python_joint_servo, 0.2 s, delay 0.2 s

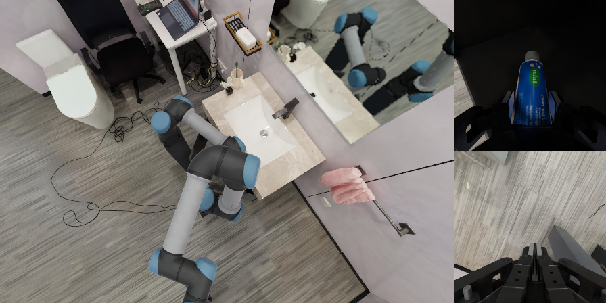R joints -320 -108 117 -99 -90 17, -187 -581 804, 0 0 -100, -40 92 0, 1. L joints -248 7 102 -163 -50 -138, 372 110 75, 43 65 -62, 84 -55 0, 43. Camera 62 -388 1848, 15 25 -96, 86 -51 0
right.servo_j([-5.582, -1.884, 2.041, -1.728, -1.573, 0.292])
right.gripper.move(0.001)
left.servo_j([-4.326, 0.117, 1.774, -2.839, -0.871, -2.414])
left.gripper.move(0.043)

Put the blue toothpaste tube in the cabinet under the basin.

right.gripper.move(0.000)
left.servo_j([-4.253, 0.194, 1.513, -2.798, -0.764, -2.199])
left.gripper.move(0.028)
